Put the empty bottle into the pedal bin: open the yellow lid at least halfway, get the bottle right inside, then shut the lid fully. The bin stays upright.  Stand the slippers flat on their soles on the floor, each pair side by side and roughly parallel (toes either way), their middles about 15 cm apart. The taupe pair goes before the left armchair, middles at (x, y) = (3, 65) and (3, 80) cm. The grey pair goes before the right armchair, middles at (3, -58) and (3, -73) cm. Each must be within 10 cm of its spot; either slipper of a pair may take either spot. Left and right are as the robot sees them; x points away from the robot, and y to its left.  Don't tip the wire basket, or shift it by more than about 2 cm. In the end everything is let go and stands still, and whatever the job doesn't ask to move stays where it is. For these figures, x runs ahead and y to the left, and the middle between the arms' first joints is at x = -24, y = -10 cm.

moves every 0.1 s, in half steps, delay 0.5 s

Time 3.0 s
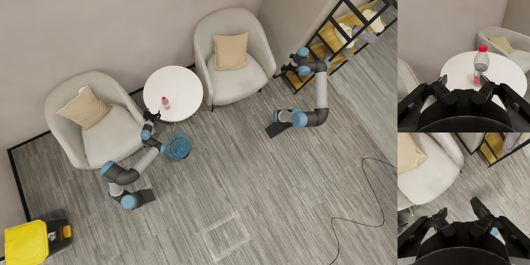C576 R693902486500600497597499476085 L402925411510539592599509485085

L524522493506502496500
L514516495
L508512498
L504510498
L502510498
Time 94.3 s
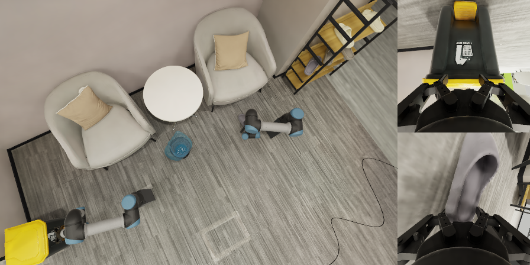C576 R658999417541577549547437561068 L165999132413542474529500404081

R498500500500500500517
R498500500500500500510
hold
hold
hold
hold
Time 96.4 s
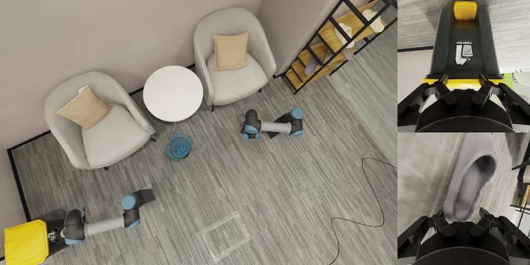C576 R658999416540578549547437562085 L165999132413542474529500404081

R519504481496488502500
R519504483496490500500
R517504485496492500500
R515504487498492500500
R515504489498494500500
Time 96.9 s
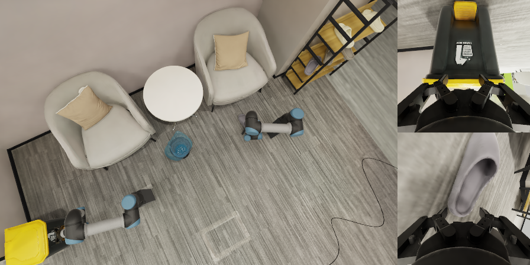C576 R660999413534580550543440567085 L165999132413542474529500404081

R515502489498494500500
R515502489498494500500
R513502489498494500500
R513502491
R513504491
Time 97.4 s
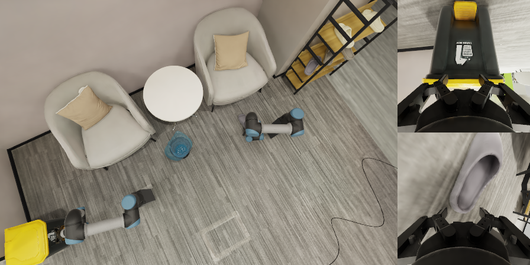C576 R662999411531581550541441570085 L165999132413542474529500404081

R513504491498496500500
R512504491
R512502491498494500500
R512502493498494500500
R512502493498494500500
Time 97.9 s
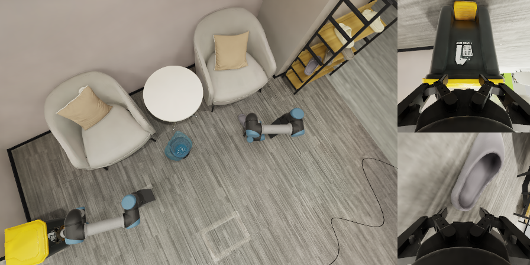C576 R663999409529581550539442571085 L165999132413542474529500404081

R514502493
R513504491
R514504493498496498500
R512504493
R510502495
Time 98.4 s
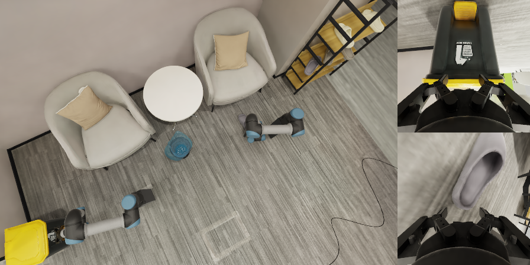C576 R663999408528582550538443573085 L165999132413542474529500404081

R508502498
R508502498
R508502500
R506502500
R506502500
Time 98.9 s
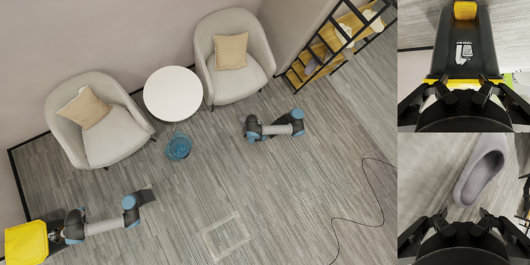C576 R664999407526582550537443574085 L165999132413542474529500404081

hold
hold
hold
hold
hold
R500492508502500498500
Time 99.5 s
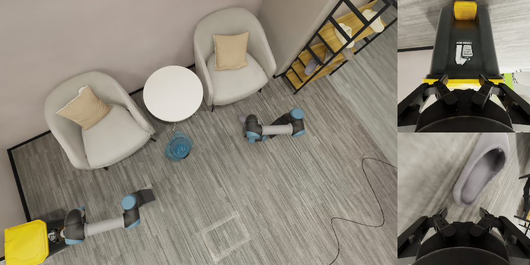C576 R665999407527582550536443574085 L165999132413542474529500404081

R512470529507500488500
R526436563514498473500
R544392600521496455500
R562346631526492436500
R579306654527490420500
R565338622520492435500
R574316626516490427500
R582300625511488419500
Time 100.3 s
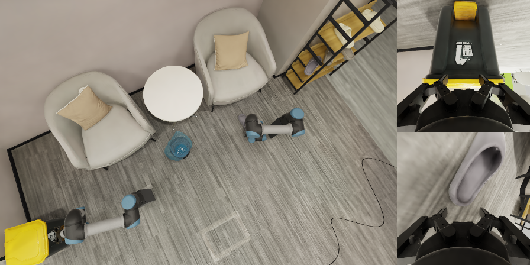C576 R667999410531580552532440573085 L165999132413542474529500404081

R590278629507486409500
R570322600504488428500
R570322594500488428500
R563336580496488434500
R556350573492488438500
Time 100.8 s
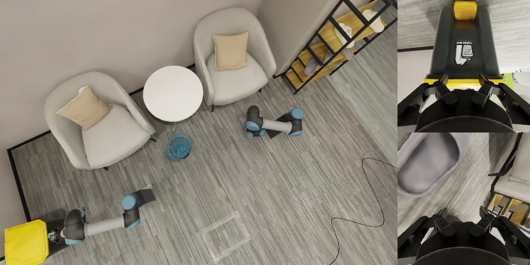C576 R678999430553558563505424565085 L165999132413542474529500404081

R544380558493490450500
R528418538494494466500
R515450523497496480500
R507472514497498490500
R502486508
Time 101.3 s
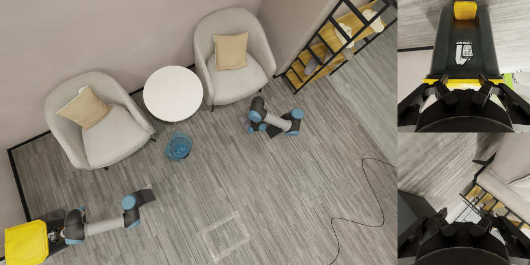C576 R690999445567532568470428563085 L165999132413542474529500404081

R498492504
R498494504
R496496502
R498498502
hold
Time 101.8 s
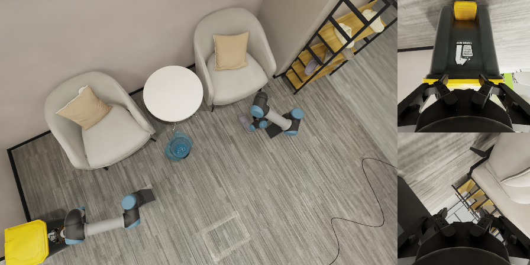C576 R695999451569522569456437564085 L165999132413542474529500404081

hold
hold
R502494506502502500500
R511478521506504496500
R523454547512508491500
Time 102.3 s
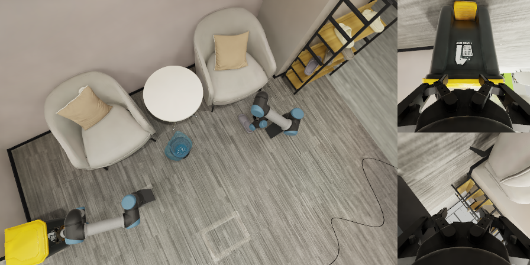C576 R694999451569522569456437564085 L165999132413542474529500404081

R541426576517510485500
R558400603521512481500
R578382624521514477500
R596374635519514477500
R613376640513512477500
R626386635507510482500
R638402624499510488500
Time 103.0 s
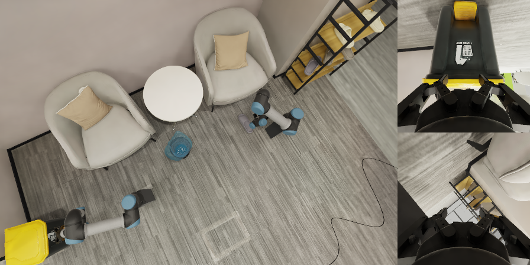C576 R697999456571517568455436563085 L165999132413542474529500404081

R643422606494510494500
R643446584488510503500
R638466562485510511500
R623484541483510517500
R602494524485508517500
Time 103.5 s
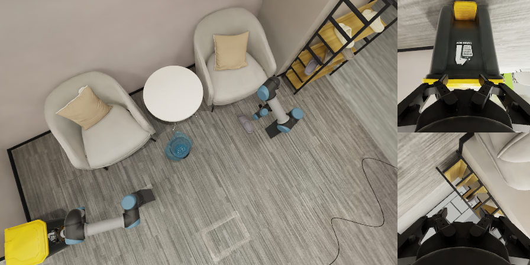C576 R711999476577502564452436560085 L165999132413542474529500404081

R575500512487508515500
R548502503493504510500
R528502500494504506500
R514502499
R506502500
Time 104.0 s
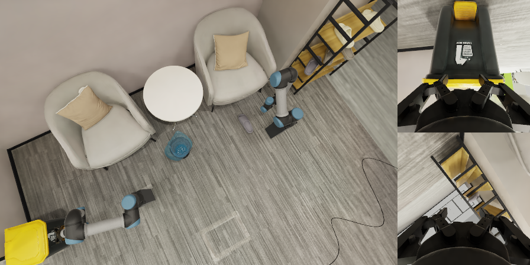C576 R732999489580505560455439565085 L165999132413542474529500404081

hold
hold
hold
hold
R500500506502500502500
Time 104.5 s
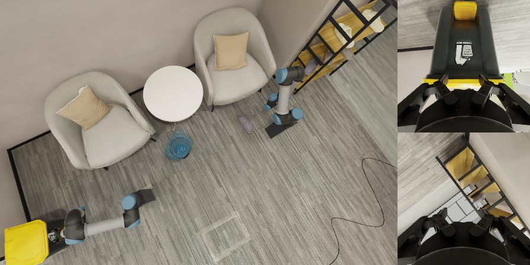C576 R739999490581512557460440569085 L165999132413542474529500404081

R503500518506502506500
R508502536511504511500
R516500559517508519500
R527498583524514527500
R538494604530518532500
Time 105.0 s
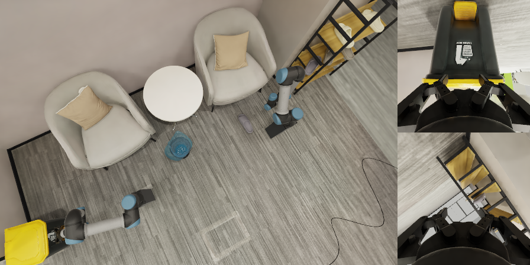C576 R739999490581513557461440570085 L165999132413542474529500404081

R551486621536522538500
R566476634543526544500
R580462639547530547500
R595450641549534549500
R606436634551536549500
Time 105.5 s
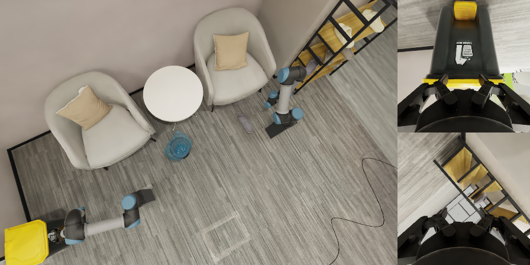C576 R741999496582515555468433567085 L165999132413542474529500404081

R614426623551538549500
R619418609549538547500
R618412593547538543500
R611412576544536539500
R600418558538532534500
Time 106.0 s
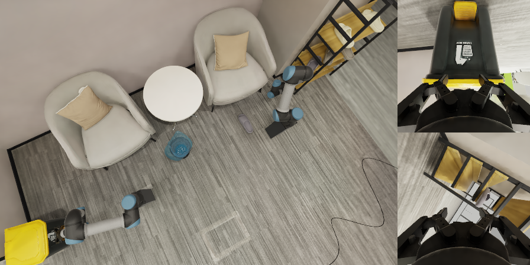C576 R751999516585523547493415552085 L165999132413542474529500404081

R583430543532528526500
R562446528523520519500
R539464518515514513500
R523478511508508508500
R512488505504504504500
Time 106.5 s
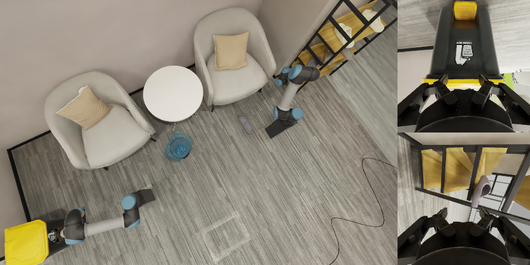C576 R768994532587533537523407528085 L165999132413542474529500404081

R506494504
R502498502
hold
hold
hold
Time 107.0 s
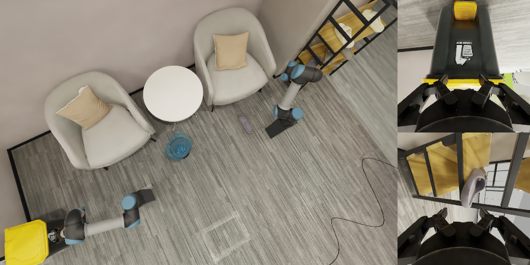C576 R777987537587538532535407514085 L165999132413542474529500404081

R504506508505496488500
R509510515511494475500
R513516519516492463493
R515522521517490457493
R515524523519490453489
R515526521519490451489
R521522521516492459491
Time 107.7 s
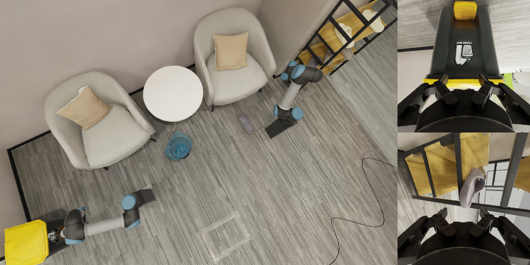C576 R778986537587536533534407513085 L165999132413542474529500404081

R527520518512494467495
R527516514507496478500
R531514512503498486500
R533512512502500492500
R529512510
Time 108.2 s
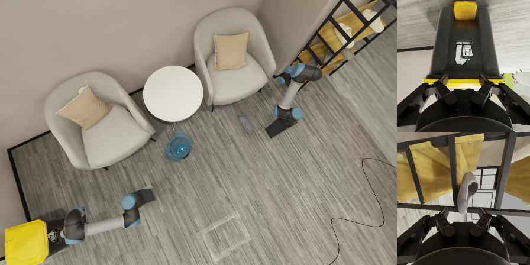C576 R780989542591513540512401504077 L165999132413542474529500404081

R529512510
R529510510
R529510512
R525508509
R516508507498500500460
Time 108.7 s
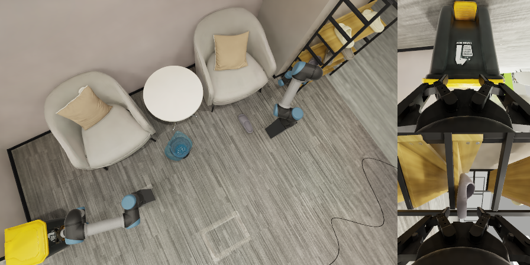C576 R784990545591500542500400500072 L165999132413542474529500404081

R510508503498500500460
R504510500498500502460
R502510500
R500510498498500502460
R500508498498500500460
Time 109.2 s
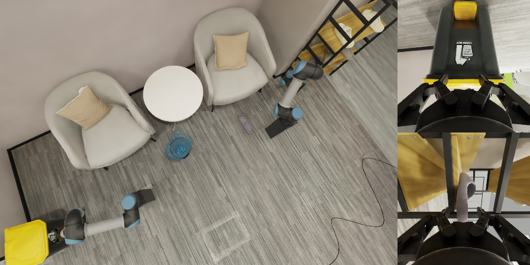C576 R789990546591499542500400499072 L165999132413542474529500404081

R500506498498500500464
R500504498498500500468
R500502500500500500471
R500500500500500500476
R500500500500500500476
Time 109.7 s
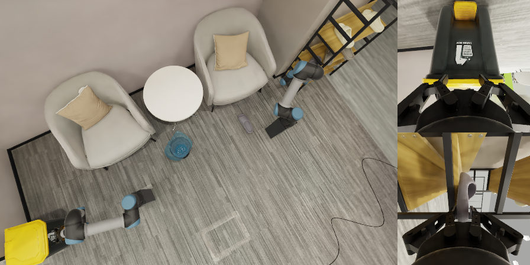C576 R790991547591500542500400500034 L165999132413542474529500404081

R500498500500500500477
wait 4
R496488494
R491478490
R489472487
R485466485
R483462483
R483462483
R487470487
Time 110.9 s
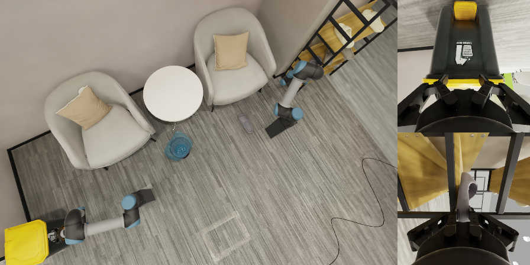C576 R790991547591501542500400501023 L165999132413542474529500404081

R490478493
R494486496
R496492498
R496494498
R496496500
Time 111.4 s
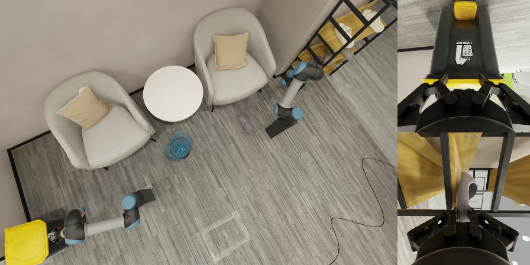C576 R788987544591501542500400501023 L165999132413542474529500404081

R496496500
R498496500
hold
hold
hold
hold
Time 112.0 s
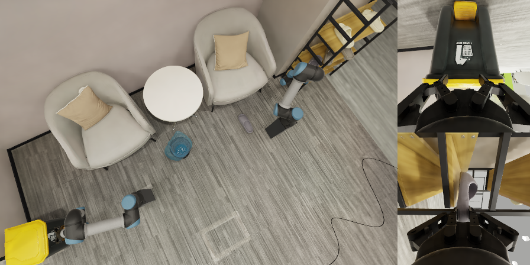C576 R787985543591501542500400501023 L165999132413542474529500404081

hold
R484496495496498498490
R437484478488496495490
R373468447473490490490
R310450405457486483490
R265436360444482475490
R308448377453486479490
R306446343448484473490
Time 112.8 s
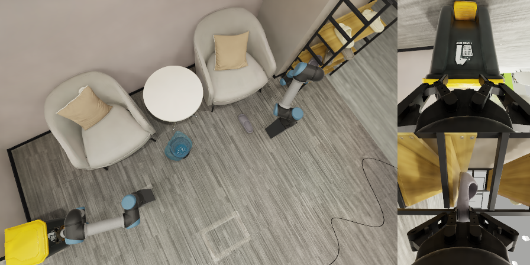C576 R786985543591500542500400501023 L165999132413542474529500404081

R323450318446482469490
R365462350456486475490
R380464337454484473490
R405470345458486474490
R428476368467488478490
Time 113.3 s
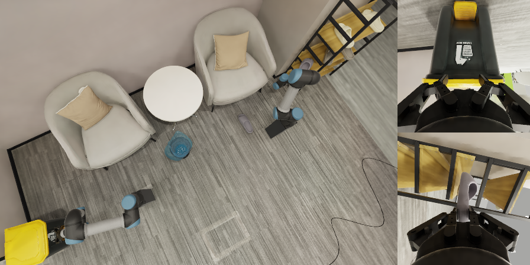C576 R760977530588502548491403521023 L165999132413542474529500404081

R452484405475492485490
R474490439485494491490
R488496467492498494490
R495498484
R498500492
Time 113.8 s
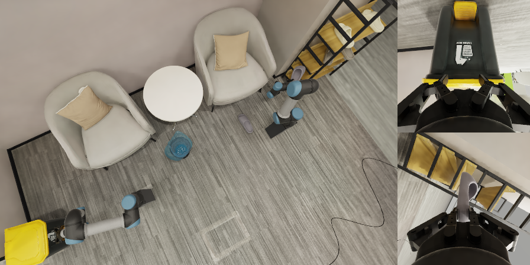C576 R739971506584502555475413542023 L165999132413542474529500404081

hold
hold
hold
hold
R496502502
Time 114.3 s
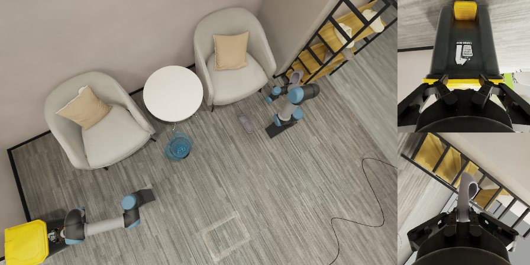C576 R734969497582502557469418548023 L165999132413542474529500404081

R482504501498500498490
R460508498496500494490
R434516494493500490490
R405528484489500487490
R376542469487500485490
R353562449483502487490
R331584424477502487490
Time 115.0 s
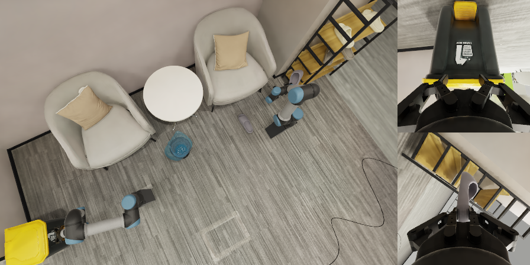C576 R733970496582502557469418549023 L165999132413542474529500404081

R320608397471502492490
R314630367468500494490
R357608388472500496490
R362622366468498498490
R371636347464498500490
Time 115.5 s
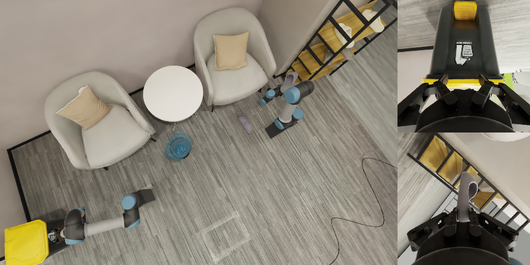C576 R718974493583500556464423553023 L165999132413542474529500404081

R373654321460496502490
R403626354466496502490
R413632345464494502490
R427630344464494502490
R437628344464492502490
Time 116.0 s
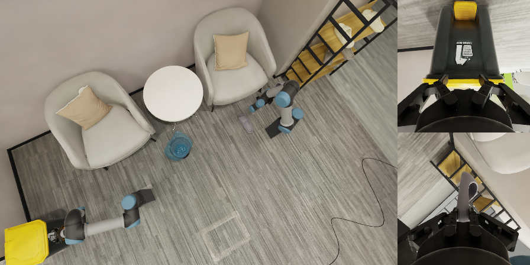C576 R694990476583505556462433564023 L165999132413542474529500404081

R447618355466492502490
R463592386474494502490
R477562423482496501490
R487538455490498501490
R495520478
